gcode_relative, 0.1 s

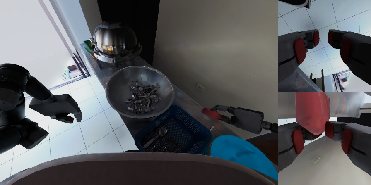R 458 -588 8, 67 47 -57, 47 32 82, 9. L 331 414 110, 7 10 -99, -21 97 9, 30. Base. Head 0 50. Camera 78 0 701, 63 0 -77, 0 -100 0

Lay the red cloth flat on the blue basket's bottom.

T1 G91 G1 X-0.5 Y-0.5 Z1.3 A-0.3 B0.2 C-0.1 S6.0
